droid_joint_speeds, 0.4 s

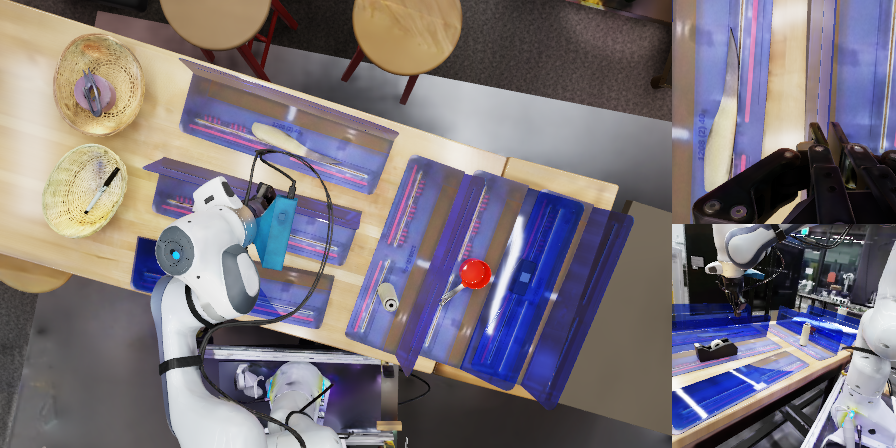R joints 13 -3 -4 -126 -21 123 -54, 534 20 149, 7 -29 -96, -95 26 -15, 9. Camera 650 -110 1101, -16 0 -99, 0 -100 0

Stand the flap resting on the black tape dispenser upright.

[-0.01, 0.19, -0.04, 0.28, 0.15, -0.23, -0.19, 0.89]
